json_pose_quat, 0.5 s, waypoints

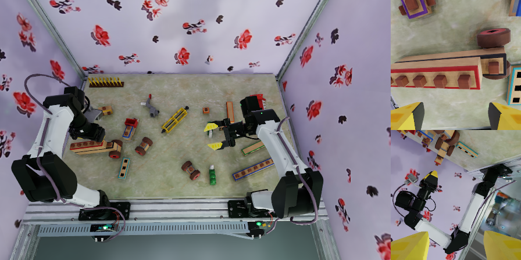R 220 -115 236, -6 92 -38, -86 -24 -44, 48. L 266 357 149, 2 5 -100, -19 -98 -6, 57. Camera -121 -44 912, 48 -3 -88, -2 -100 2
{"right": {"position": [0.220, -0.115, 0.236], "rotation": [0.468, -0.728, 0.402, 0.297], "gripper": 0.048}, "left": {"position": [0.266, 0.357, 0.149], "rotation": [0.028, -0.995, 0.095, -0.007], "gripper": 0.057}}

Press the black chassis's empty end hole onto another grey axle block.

{"right": {"position": [0.220, -0.115, 0.237]}, "left": {"position": [0.267, 0.380, 0.148], "rotation": [0.018, -0.982, -0.190, 0.000]}}
